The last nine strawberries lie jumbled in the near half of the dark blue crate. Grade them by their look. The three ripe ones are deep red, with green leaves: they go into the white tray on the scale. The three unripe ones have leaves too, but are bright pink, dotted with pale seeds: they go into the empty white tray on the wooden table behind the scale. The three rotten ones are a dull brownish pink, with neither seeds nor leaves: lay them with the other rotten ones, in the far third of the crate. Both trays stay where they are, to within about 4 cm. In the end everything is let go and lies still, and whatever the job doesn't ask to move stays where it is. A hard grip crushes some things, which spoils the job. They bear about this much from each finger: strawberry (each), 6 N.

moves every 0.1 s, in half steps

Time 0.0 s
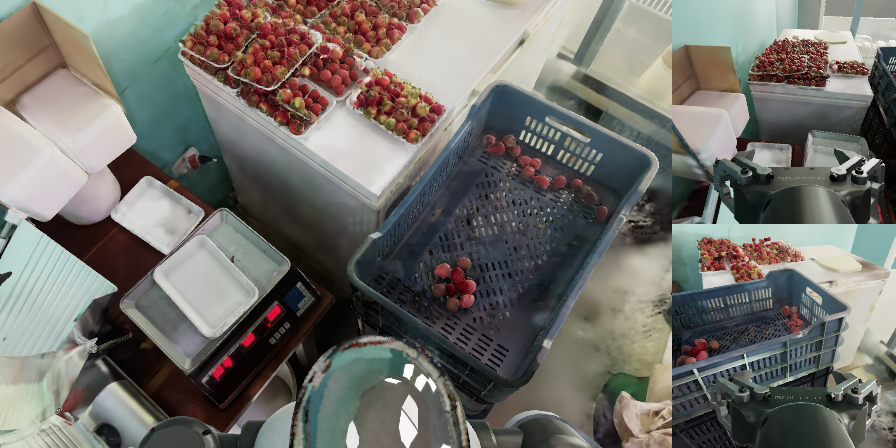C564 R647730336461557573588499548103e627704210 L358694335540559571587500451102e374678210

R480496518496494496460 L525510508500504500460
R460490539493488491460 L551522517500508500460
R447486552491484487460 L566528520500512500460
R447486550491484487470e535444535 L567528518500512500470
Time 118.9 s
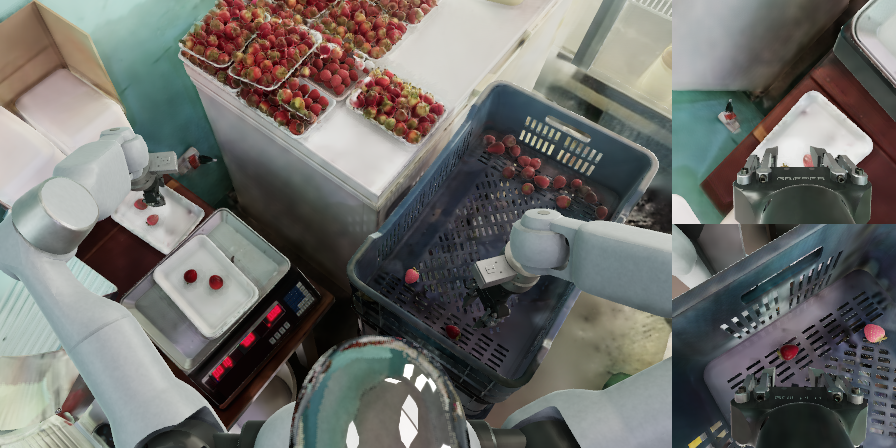C564 R559772329478597489470504595044e631647291 L387789415495597526513526404043e397658326

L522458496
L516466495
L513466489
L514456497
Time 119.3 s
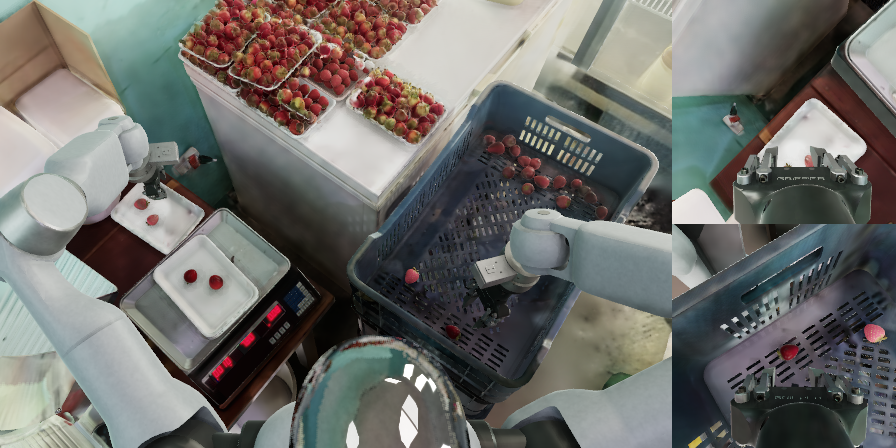C564 R559772329478597489470504595044e631647291 L391778415495596526513526404043e396651323

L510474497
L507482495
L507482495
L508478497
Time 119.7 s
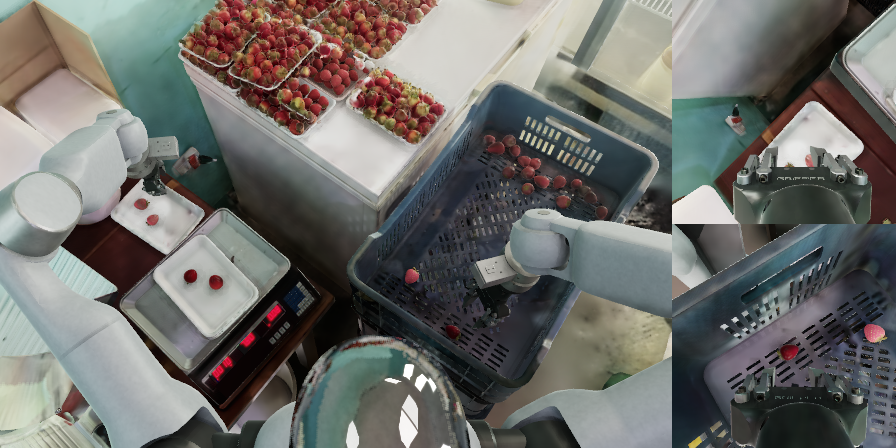C564 R559772329478597489470504595044e631647291 L392775414495596526513526404043e396649322

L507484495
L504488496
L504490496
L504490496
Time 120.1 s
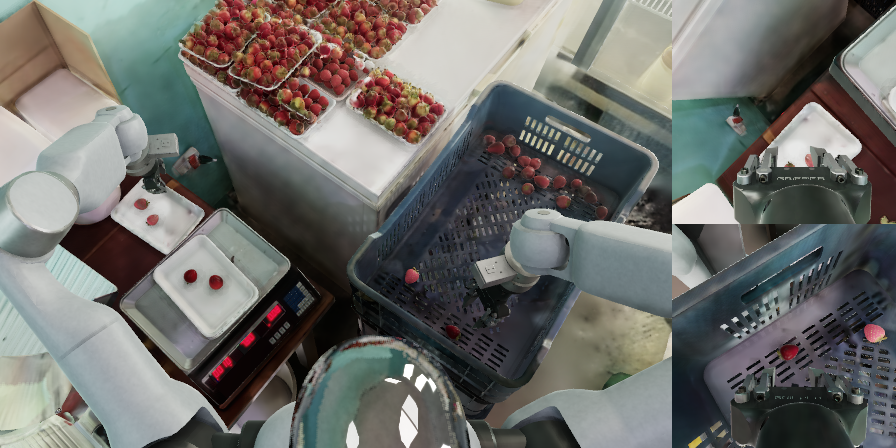C564 R559772329478597489470504595044e631647291 L393772414495596526513526404043e396647321

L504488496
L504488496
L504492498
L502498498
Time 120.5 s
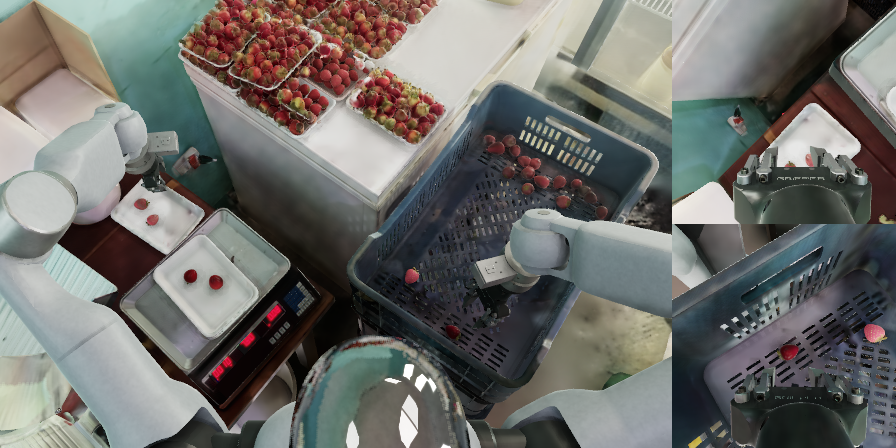C564 R559772329478597489470504595044e631647291 L393770414495596526513526404043e396645320

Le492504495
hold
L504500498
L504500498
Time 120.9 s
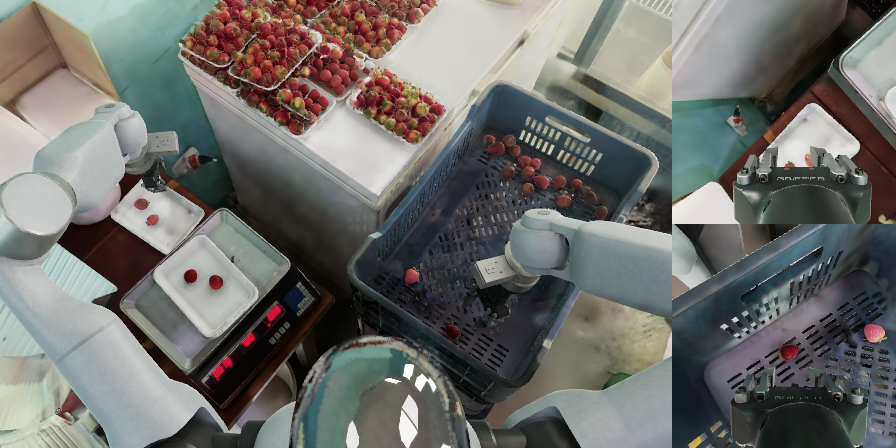C564 R559772329478597489470504595044e631647291 L393770414495597526513526404043e395646320

hold
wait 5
R485520493
R469538485
R474528482
